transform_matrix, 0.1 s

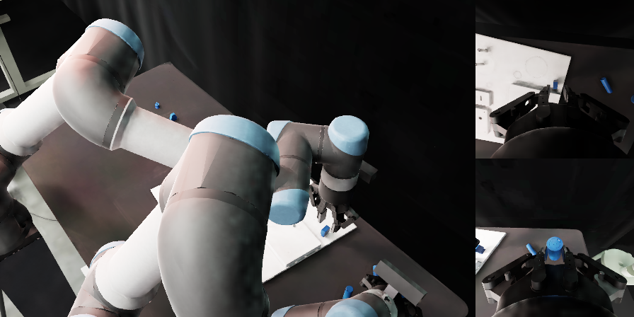R 558 -510 75, 77 -1 -64, 0 -100 1, 31. L 589 -287 72, 0 -1 -100, 4 -100 1, 31. Camera 15 -612 967, 45 51 -74, 75 -66 0
right matrix: 0.644 -0.001 0.765 0.558 0.006 -1.000 -0.006 -0.510 0.765 0.008 -0.644 0.075; gripper: 0.031
left matrix: 0.999 0.038 0.004 0.589 0.038 -0.999 -0.012 -0.287 0.003 0.012 -1.000 0.072; gripper: 0.031

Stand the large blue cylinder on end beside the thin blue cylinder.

right matrix: 0.644 0.001 0.765 0.559 0.007 -1.000 -0.005 -0.510 0.765 0.009 -0.644 0.076; gripper: 0.000
left matrix: 0.999 0.040 0.002 0.590 0.040 -0.999 -0.007 -0.284 0.002 0.007 -1.000 0.069
